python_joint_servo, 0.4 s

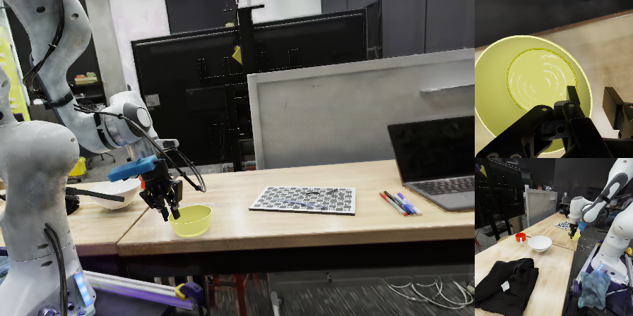R joints -1 -19 -17 -172 -41 152 20, 295 -101 42, -1 -24 -97, -1 97 -24, 30. Camera -376 -596 375, 90 37 -23, 36 -93 -11
arm.servo_j([-0.017, -0.328, -0.293, -3.005, -0.718, 2.655, 0.348])
arm.gripper.move(0.030)

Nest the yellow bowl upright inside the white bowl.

arm.servo_j([-0.014, -0.328, -0.295, -3.001, -0.716, 2.651, 0.346])
arm.gripper.move(0.000)
